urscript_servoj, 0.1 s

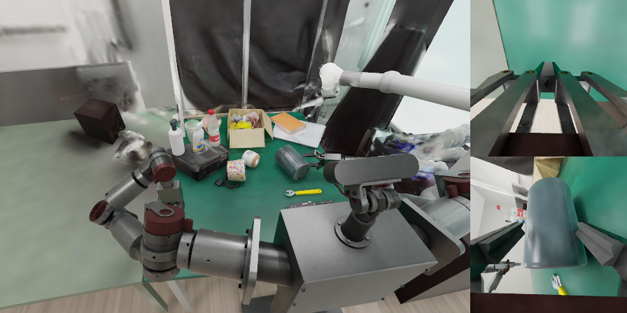R joints 140 -87 -1 -37 16 85 -40, 617 -226 88, 48 83 -29, 7 -37 -93, 81. L joints 31 36 -52 -115 -87 117 -68, 307 464 149, -2 -1 -100, -2 -100 1, 0. Camera -253 277 1004, 72 -9 -69, -13 -99 -1
servoj([2.4512, -1.5156, -0.0187, -0.6376, 0.2826, 1.4820, -0.7068]) # right
rq_move(4) # right
servoj([0.5379, 0.6331, -0.8989, -2.0146, -1.5141, 2.0335, -1.1888]) # left
rq_move(255) # left

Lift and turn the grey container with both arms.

servoj([2.4479, -1.5350, -0.0236, -0.6695, 0.2901, 1.4887, -0.7035]) # right
rq_move(1) # right
